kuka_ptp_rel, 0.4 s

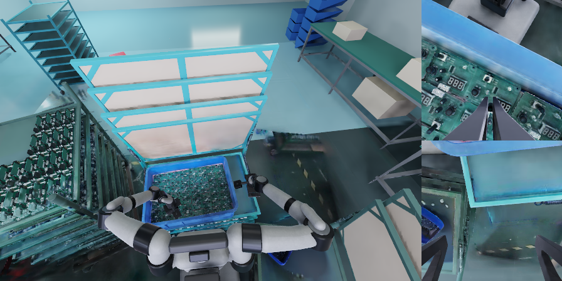R joints -74 91 -82 -130 0 29 -61, 314 -298 212, 3 -2 -100, 100 0 3, 89. L joints -68 55 -99 -95 -13 -32 -52, 244 173 62, -39 -20 -90, -50 87 2, 5. Camera -76 -41 1218, 61 -3 -79, -8 -100 -2

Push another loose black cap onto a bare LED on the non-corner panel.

R: GRIP(89.3)
L: PTP_REL {A1 1.50, A2 -1.20, A3 0.08, A4 0.80, A5 -0.97, A6 0.99, A7 0.96}
L: GRIP(0.2)
